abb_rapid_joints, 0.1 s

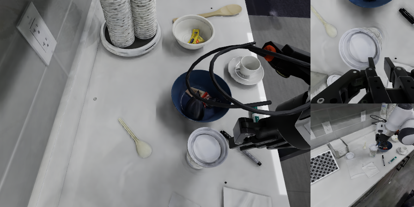R joints 36 3 -17 -128 -12 149 -60, 584 187 178, 35 0 -94, -94 1 -35, 22. Camera 748 307 573, 3 -45 -89, -100 -5 0
MoveAbsJ [36.0,2.7,-17.0,-127.9,-12.1,149.4,-59.5], vmax, fine, tool0;
g_MoveTo 22.0;

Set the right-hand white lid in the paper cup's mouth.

MoveAbsJ [36.3,-6.6,-15.8,-130.8,-15.9,141.9,-56.6], vmax, fine, tool0;
g_MoveTo 26.3;
